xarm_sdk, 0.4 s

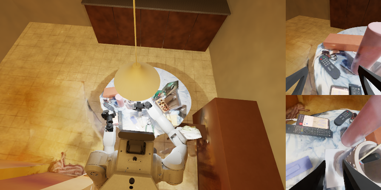R 521 93 165, 1 78 -63, 95 18 24, 30. L 456 336 212, 88 32 -34, 35 -94 1, 89. Camera 59 -26 1480, 43 2 -90, 8 -100 2
right.set_servo_cartesian([520.7, 92.9, 164.6, 158.9, -47.6, 116.6])
right.set_gripper_position(280)
left.set_servo_cartesian([456.0, 335.6, 212.1, 178.9, -70.1, 21.2])
left.set_gripper_position(844)

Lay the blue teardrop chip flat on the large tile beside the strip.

right.set_servo_cartesian([492.3, 103.5, 144.4, 160.2, -35.4, 128.5])
right.set_gripper_position(282)
left.set_servo_cartesian([455.8, 333.1, 211.1, 179.1, -70.1, 20.9])
